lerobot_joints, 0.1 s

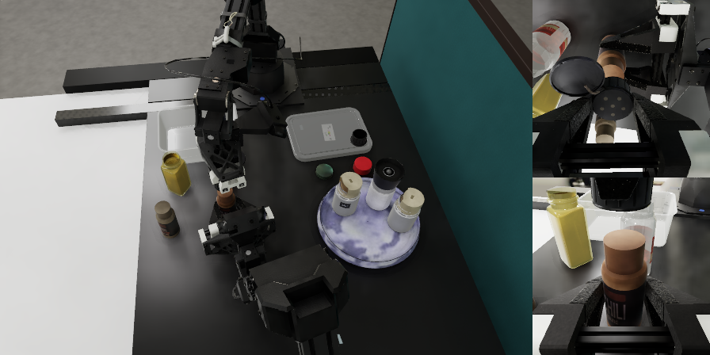R joints 14 29 41 0 -63 0, -123 28 54, -24 96 -12, 97 25 1, 35. L joints -15 20 -13 -1 83 -120, -124 21 153, -1 -2 -100, 25 -97 1, 35. Camera -98 -466 815, 7 59 -81, 99 -12 0
{"right_j1.pos": 13.8, "right_j2.pos": 29.2, "right_j3.pos": 41.1, "right_j4.pos": 0.0, "right_j5.pos": -62.5, "right_j6.pos": -0.5, "right_grip.pos": 60, "left_j1.pos": -15.0, "left_j2.pos": 19.6, "left_j3.pos": -12.9, "left_j4.pos": -0.7, "left_j5.pos": 82.5, "left_j6.pos": -119.5, "left_grip.pos": 59}

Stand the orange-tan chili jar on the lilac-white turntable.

{"right_j1.pos": 13.8, "right_j2.pos": 29.2, "right_j3.pos": 41.0, "right_j4.pos": 0.0, "right_j5.pos": -62.5, "right_j6.pos": -0.5, "right_grip.pos": 0, "left_j1.pos": -14.9, "left_j2.pos": 20.1, "left_j3.pos": -11.1, "left_j4.pos": -0.7, "left_j5.pos": 81.3, "left_j6.pos": -119.6, "left_grip.pos": 0}
